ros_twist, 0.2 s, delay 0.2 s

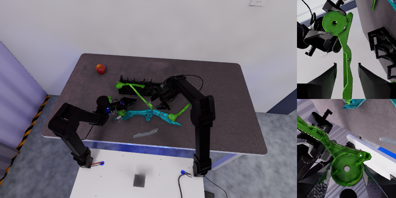R 302 -30 174, -39 81 -44, -37 -57 -73, 45. L 328 69 172, 42 -91 -3, 30 17 -94, 34. Camera -180 -47 941, 57 4 -82, 7 -100 0

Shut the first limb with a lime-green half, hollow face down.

right_twist: {linear: {x: -0.002, y: 0.001, z: -0.001}, angular: {x: 0.00, y: 0.00, z: 0.00}}
right_gripper: {position: 0.033}
left_twist: {linear: {x: 0.003, y: 0.001, z: 0.001}, angular: {x: 0.00, y: 0.00, z: -0.02}}
left_gripper: {position: 0.034}
